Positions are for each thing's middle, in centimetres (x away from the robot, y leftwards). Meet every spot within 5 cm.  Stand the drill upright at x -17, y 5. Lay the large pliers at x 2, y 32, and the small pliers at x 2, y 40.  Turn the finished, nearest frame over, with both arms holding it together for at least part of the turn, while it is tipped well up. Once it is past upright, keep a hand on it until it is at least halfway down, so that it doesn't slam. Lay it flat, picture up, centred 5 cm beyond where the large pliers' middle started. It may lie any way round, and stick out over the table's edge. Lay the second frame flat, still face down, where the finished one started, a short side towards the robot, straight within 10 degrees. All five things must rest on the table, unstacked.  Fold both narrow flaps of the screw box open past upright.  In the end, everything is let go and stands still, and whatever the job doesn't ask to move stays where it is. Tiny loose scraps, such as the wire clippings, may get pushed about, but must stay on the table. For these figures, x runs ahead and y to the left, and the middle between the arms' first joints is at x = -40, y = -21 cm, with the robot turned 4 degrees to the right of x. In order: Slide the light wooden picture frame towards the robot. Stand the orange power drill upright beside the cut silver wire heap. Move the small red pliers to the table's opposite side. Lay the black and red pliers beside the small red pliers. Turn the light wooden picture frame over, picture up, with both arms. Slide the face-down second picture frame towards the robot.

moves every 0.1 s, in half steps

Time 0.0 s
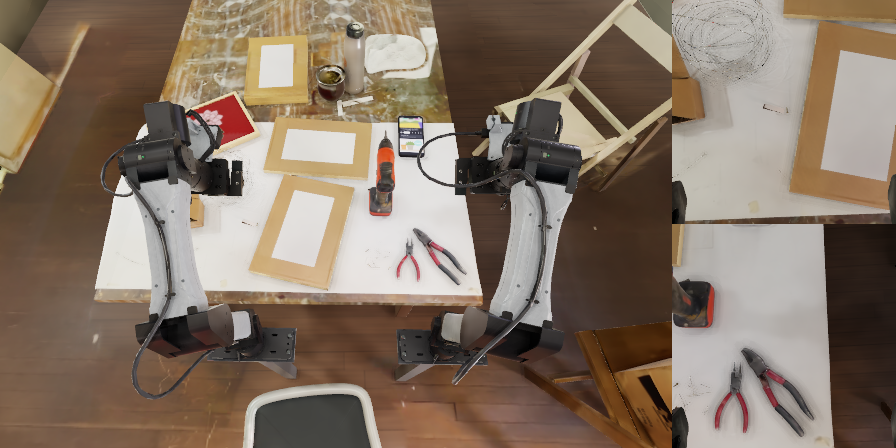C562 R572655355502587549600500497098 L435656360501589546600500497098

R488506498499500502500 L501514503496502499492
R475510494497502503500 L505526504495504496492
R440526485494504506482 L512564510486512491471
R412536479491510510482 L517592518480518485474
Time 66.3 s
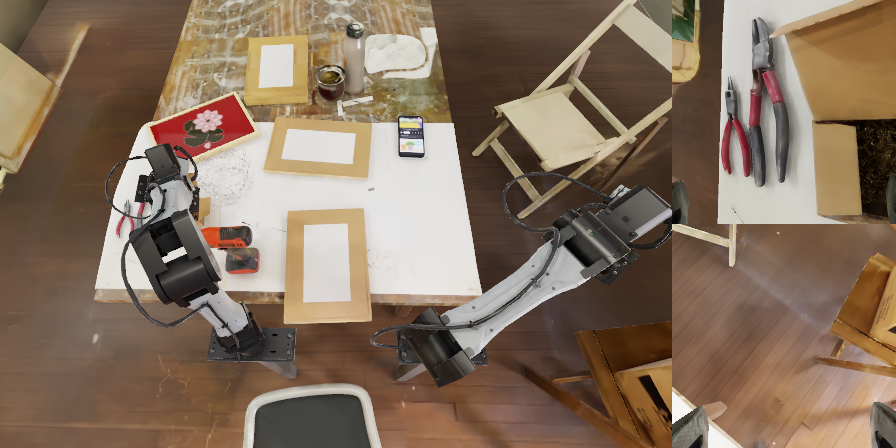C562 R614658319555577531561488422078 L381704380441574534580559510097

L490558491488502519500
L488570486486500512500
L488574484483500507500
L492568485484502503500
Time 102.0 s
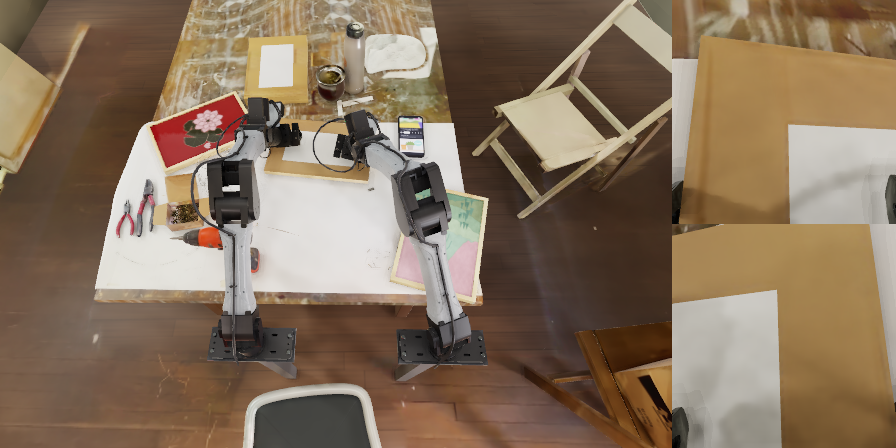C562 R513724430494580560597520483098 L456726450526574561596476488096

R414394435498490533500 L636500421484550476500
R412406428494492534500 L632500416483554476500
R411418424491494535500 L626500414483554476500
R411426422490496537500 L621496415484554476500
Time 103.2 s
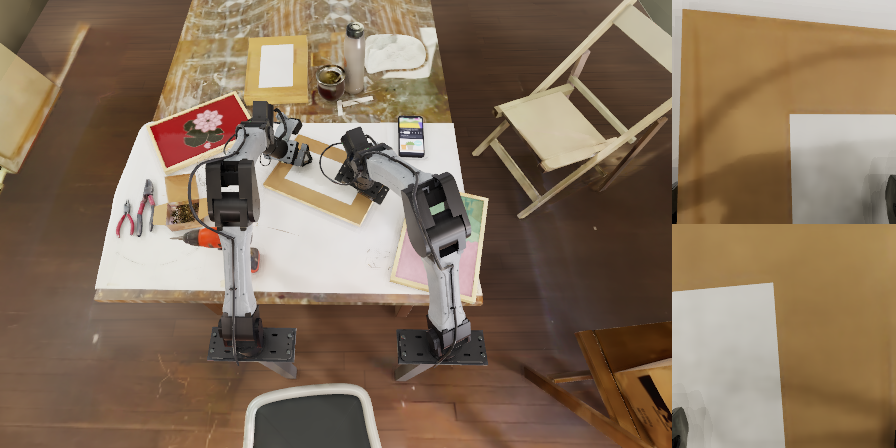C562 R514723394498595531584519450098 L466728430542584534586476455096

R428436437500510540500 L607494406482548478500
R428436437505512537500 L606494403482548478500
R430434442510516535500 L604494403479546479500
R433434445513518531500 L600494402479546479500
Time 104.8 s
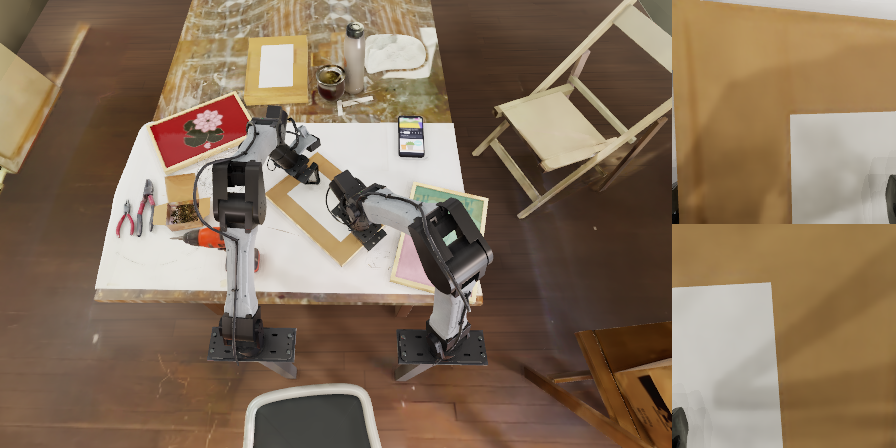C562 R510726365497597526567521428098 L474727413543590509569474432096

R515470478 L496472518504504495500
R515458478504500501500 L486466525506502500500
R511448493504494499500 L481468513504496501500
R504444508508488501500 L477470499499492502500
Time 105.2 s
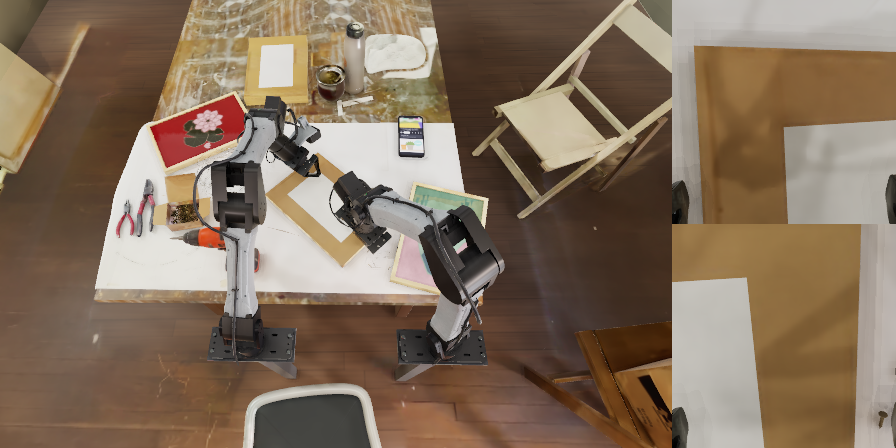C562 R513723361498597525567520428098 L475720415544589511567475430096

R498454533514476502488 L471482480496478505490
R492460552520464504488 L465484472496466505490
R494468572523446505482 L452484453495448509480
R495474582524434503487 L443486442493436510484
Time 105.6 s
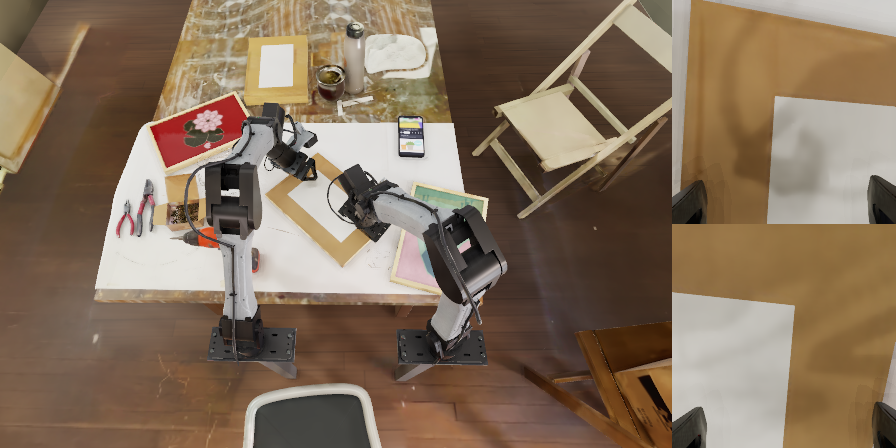C562 R513720368493595531577525442078 L473720409541590515577475441075

R496482593527416500477 L430494423489418513471
R494494599528404496482 L422500415487406515478
R494500599527394494474 L414506408483398514469
R491500600529390494482 L413508410485394514478
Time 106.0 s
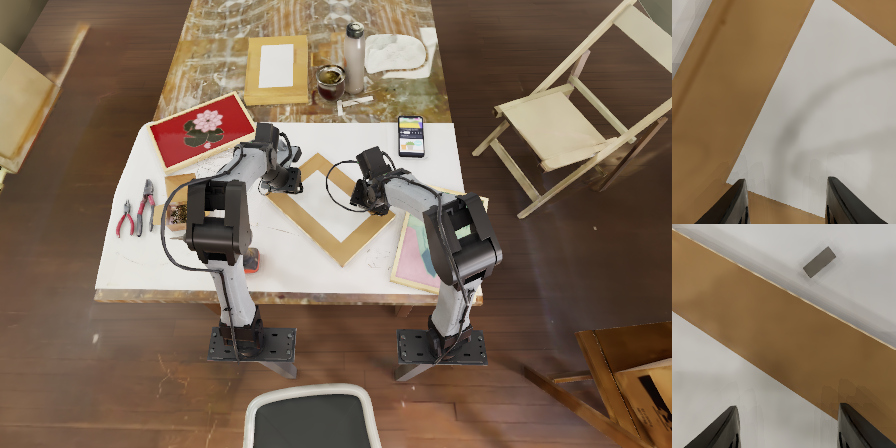C562 R515720382481591537592530474048 L466720396530593523593477472039

R486494603532388498475 L417508417487398515475
R483492601534386498482 L421508425487404515484
R482490591534394500479 L430508442491420514487
R482490578531402501487 L437508453494432513493
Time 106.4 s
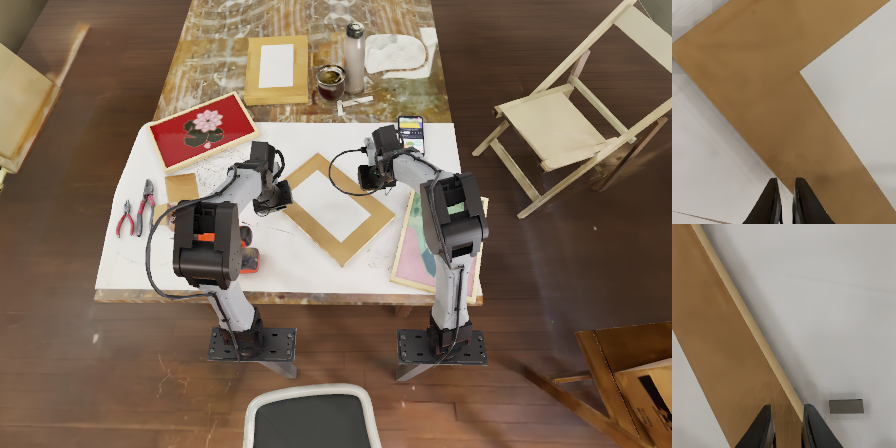C562 R517722401464587533592527530013 L457721381513596525596482520007

R485490562529418503491 L450524467496448511492
R484488556526430504500 L457538476499460510500
R486504538521446507493 L466546483499474508500
R488520530517460505500 L471546485498482508500
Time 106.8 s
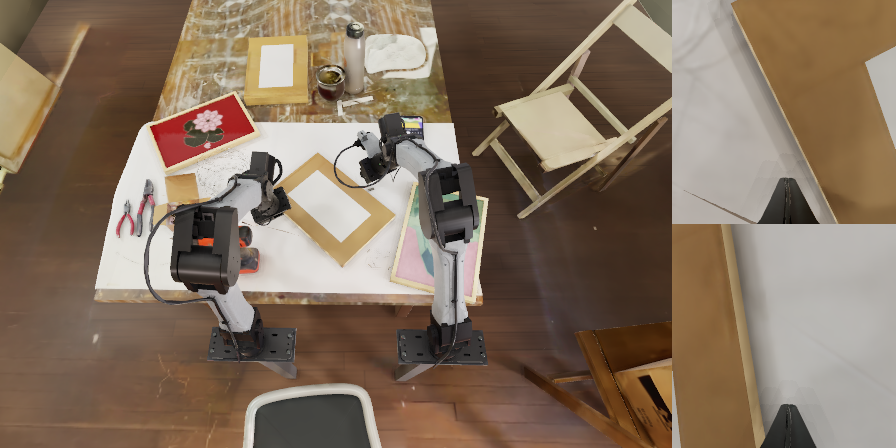C562 R516724409455585528578523558000 L454726379507596527592483535000

R491530516511474506500 L475532488498488508500
R491530514509484505500 L475526488496490507500
R494514511508490507500 L476524488493492508500
R496504507505492506500 L478522489496492507500
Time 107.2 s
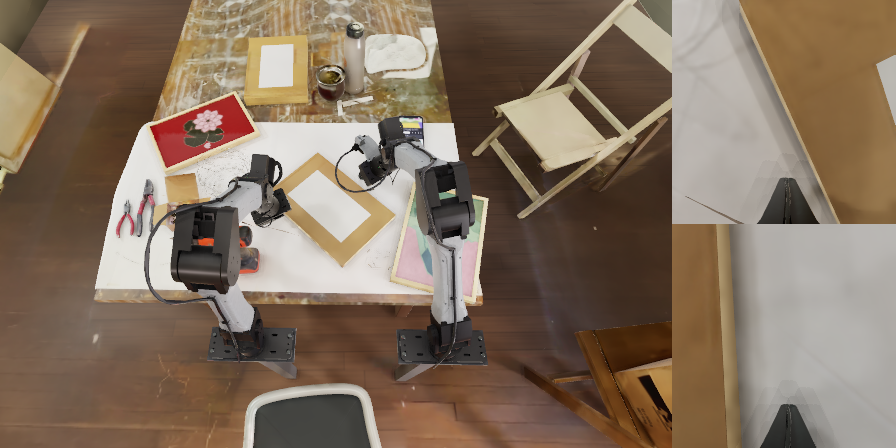C562 R515728411453584528574521564000 L453727378506596528591483537000

R498504499502494507500 L478520491496494507500
R498504499500494506500 L476518490496494507500
R500504500500496506500 L482516490496496507500
R500504500501496504500 L485512493496496505500
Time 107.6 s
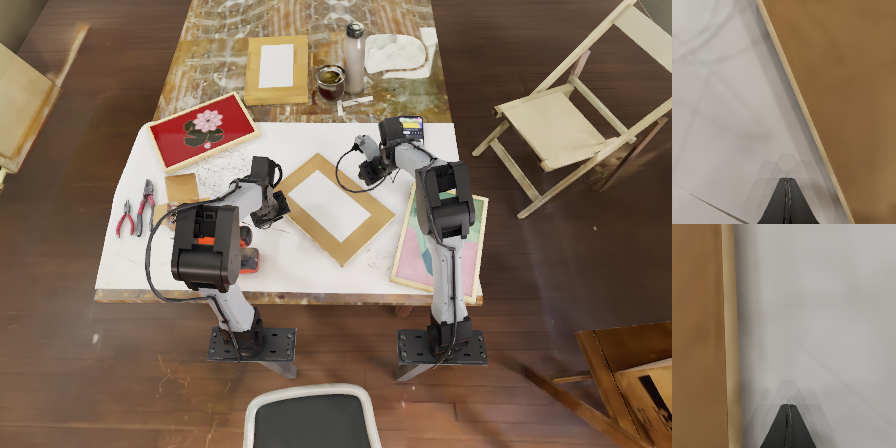C562 R515728411451583527573521565000 L452729377503596526591486538000

R500504500 L490506497
R498504499 L494502500
R499504497
hold
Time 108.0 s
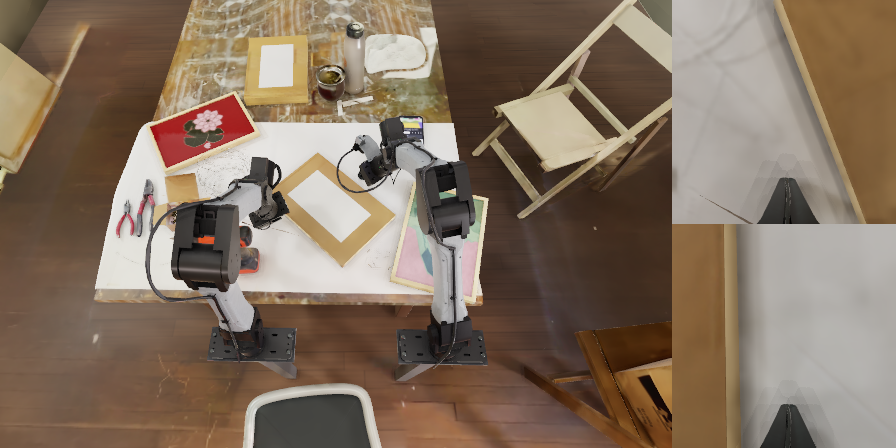C562 R515729411450582527572522566000 L451729377502597526591488540000

R501504498
R501504496
hold
hold
hold
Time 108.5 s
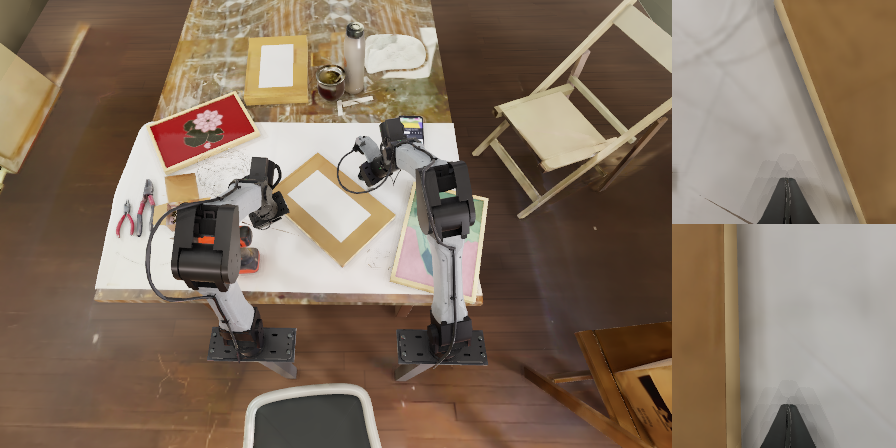C562 R515729411450582527571522566000 L451729377502597526591488540000

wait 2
R493498496498498499500
R486498491
R479498487499496497500
R476498484499494497500
R474498481497494497500 L513500504500498500500
R473496481497496497500 L524500510502496501500
R465494477498494499500 L531496516
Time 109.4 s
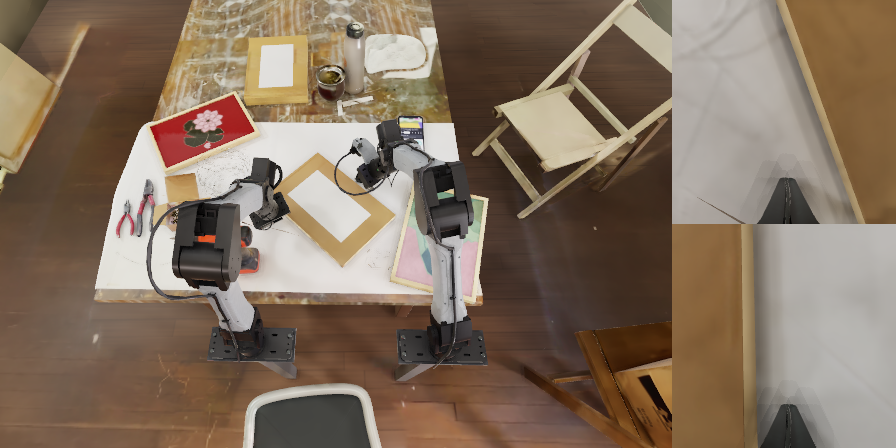C562 R513730409449583525570523567000 L452730377502597525590488541000

R460492473498494499500 L536490524506500500500
R451488468495492503500 L538482531508502494500
R442486459493490508500 L545472537511504491500
R444486459493490510500 L544472535512506489500
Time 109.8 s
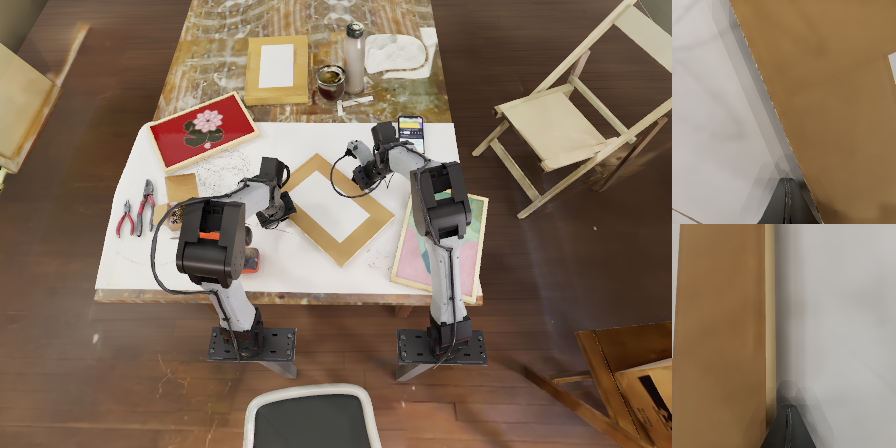C562 R510730408449582524569523569000 L455731378503597525590487541000

R440484456492488512500 L543472530511508487500
R442486446488490511500 L530474531510508488500
R441490435484492510500 L521474532511510491500
R443490423479498506500 L517474533510514488500
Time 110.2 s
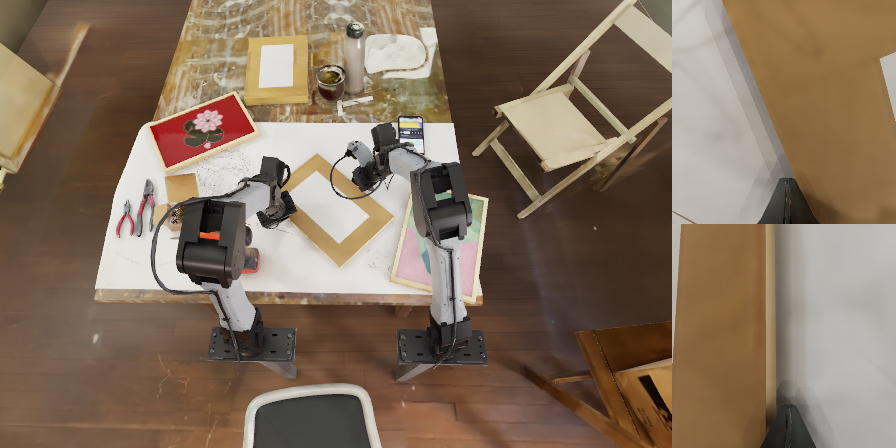C562 R510730406449582524570524568000 L455731378502597526590487542000

R442488419478504504500 L515476532510518488500
R444486411475514500500 L516476535509526486500
R448486406473522498500 L519476533509532484500
R449484402472528495500 L523476534509538480500
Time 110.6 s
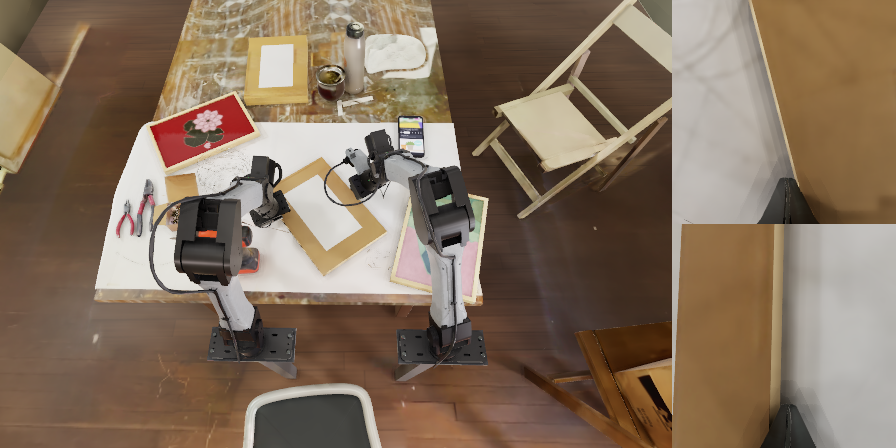C562 R509730398456587523578525558000 L451731379504597525592486538000

R448482400470530497500 L525474533509542480500
R445480401471532499500 L530476532507542477500
R447478402470534501500 L535476528507544477500
R447476403475536505500 L540478525507544477500
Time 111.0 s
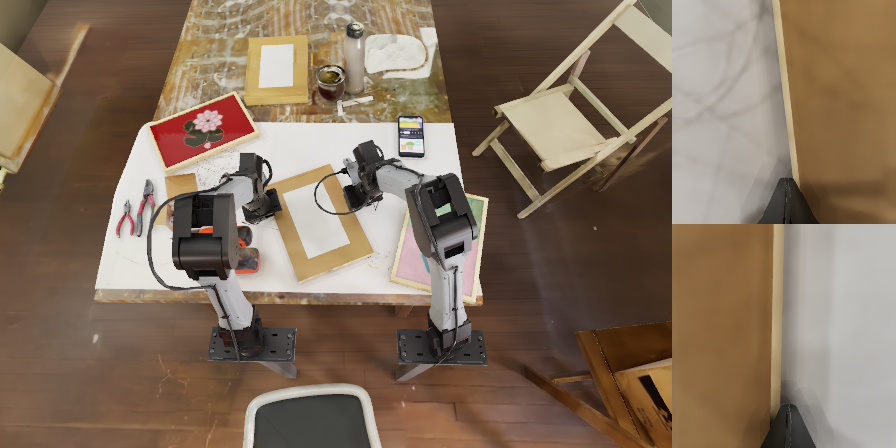C562 R507730386467592520589524538000 L447731381510597524595484527000

R444476405479538508500 L544478520505544477500
R444474413484538512500 L545480516503542476500
R442472419486536512500 L548480515503538476500
R441472427487530515500 L550482516503534476500
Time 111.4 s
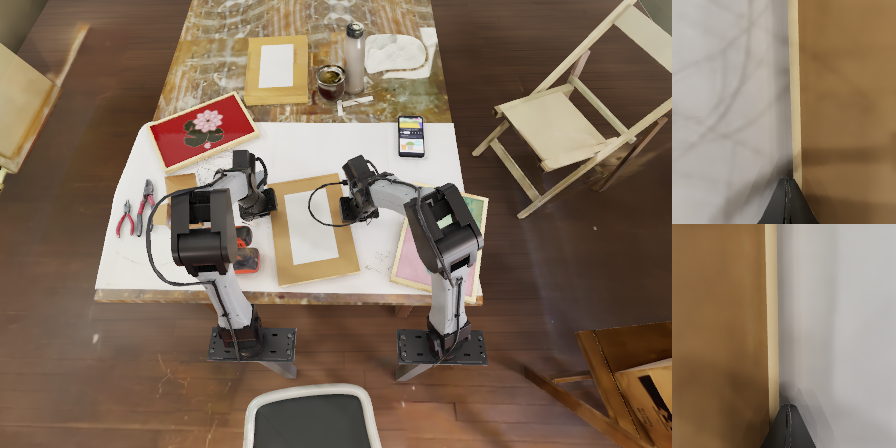C562 R506730375475594521596522517000 L446731382515597520597482515000

R442470438491524516500 L552482514503530476500
R444470451493516517500 L553482512503526476500
R444470457495510517500 L553482511503522476500
R446470466496504518500 L554482509503520478500
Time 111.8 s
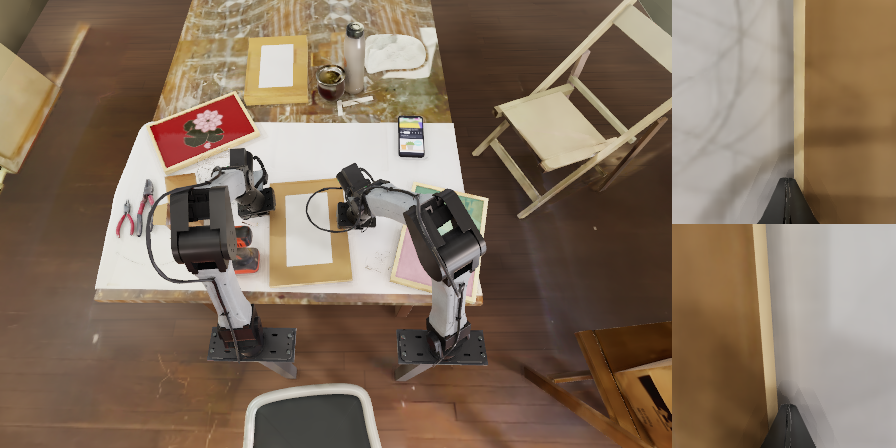C562 R505730370478595522598521504000 L445731383517597519598481509000

R446470470496498518500 L555482507503516478500
R461472477498496514500 L544482512504514480500
R474472481498496512500 L533480517504510482500
R502476488500498506500 L511478524506506489500
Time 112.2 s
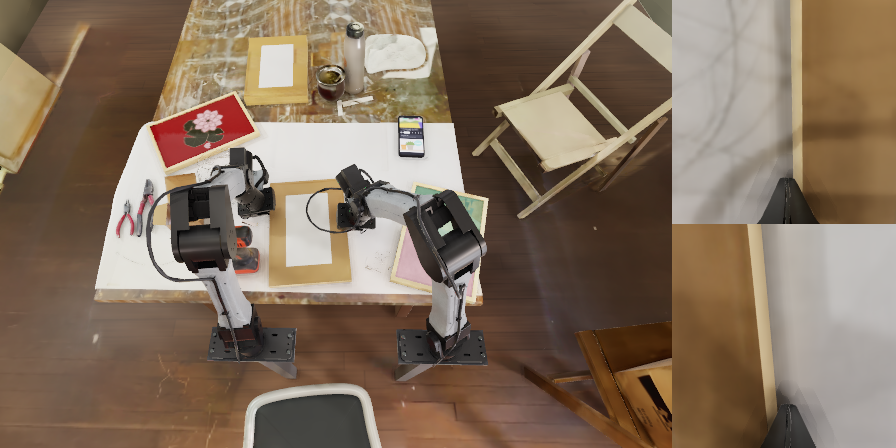C562 R505730370479595522598521502000 L446731383518597518598480507000

R528480496500502500500 L488474532509502497500
R530460499 L484450531509502497500
R530442505503502497500 L486428525509502499500
R514398509507500498520 L487394521508502501525
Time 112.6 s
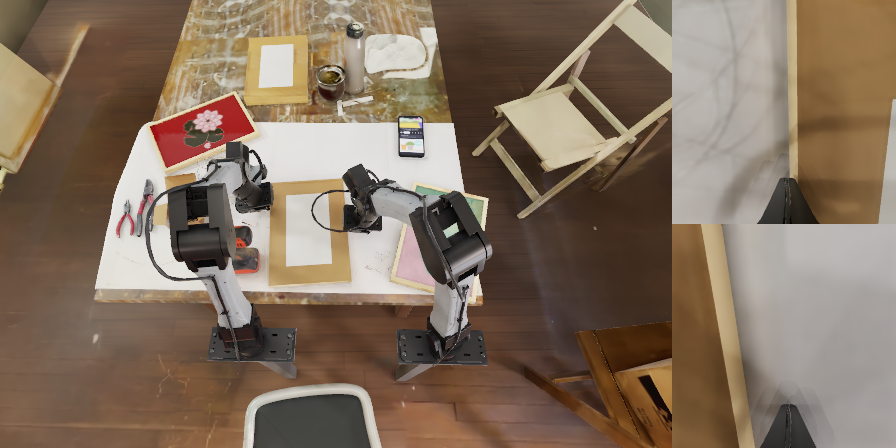C562 R510729366481597514598519499004 L445727384521597516597478506005

R498356520512500502520 L491364522512502502525
R487330536521500507540 L491346529518500504540
R486328538523500507531 L491346529520500502527
R492364527519500506525 L491380520518500504522
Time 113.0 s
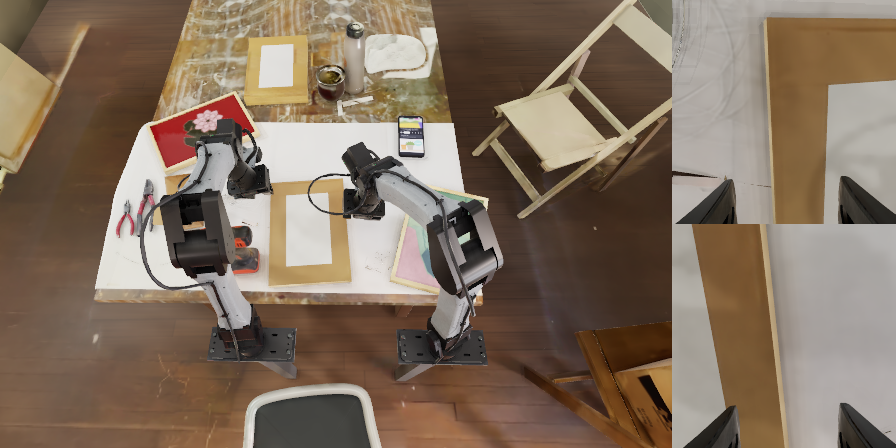C562 R509709367481597515598520500051 L445708386521597516597478506053

R495396522518500504512 L491412516514500502510
R497430516514500502505 L493442510512500502500
R500446515514500502500 L493456508512500502500
R500452515514500502500 L492464506510500501500
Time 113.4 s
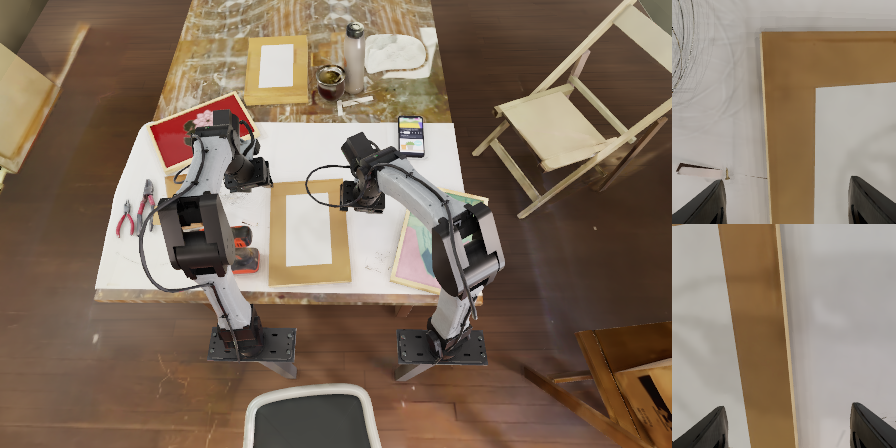C562 R509704368480597516598520500059 L445704387521596517597478506060

R500456513514500502500 L492464506510500501500
R500456513514500502500 L492464506510500501500
R500456513514500502500 L492464506510500501500
R500460513512500502500 L494468506510500503500
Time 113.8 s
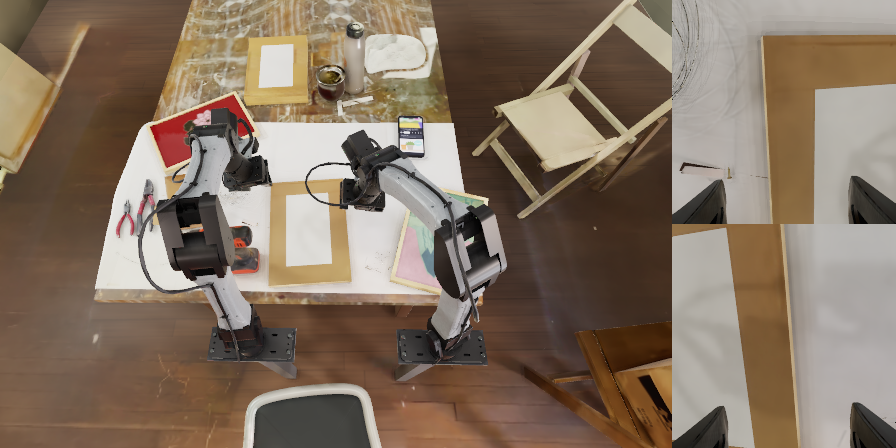C562 R509701369479596519598521501059 L445701387520596519597478505060

R501472509508500501500 L496476505508500502500
R501490503 L497490501
hold
hold
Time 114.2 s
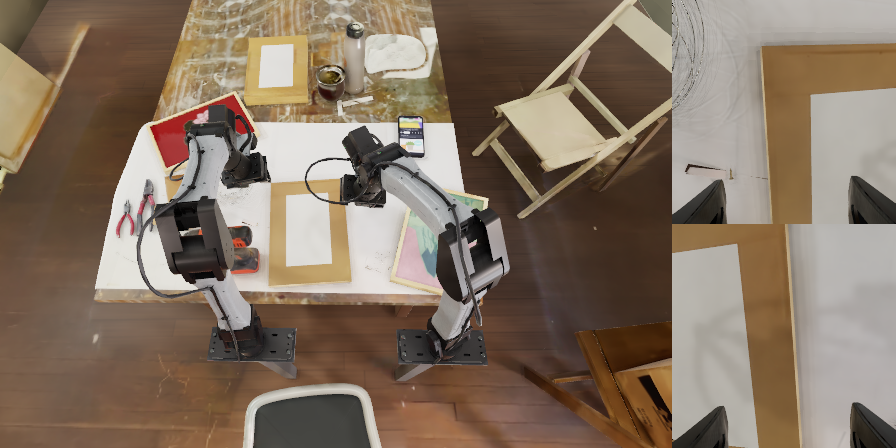C562 R509698370479595522598521501059 L444699388520595522598478504060

hold
hold
hold
hold
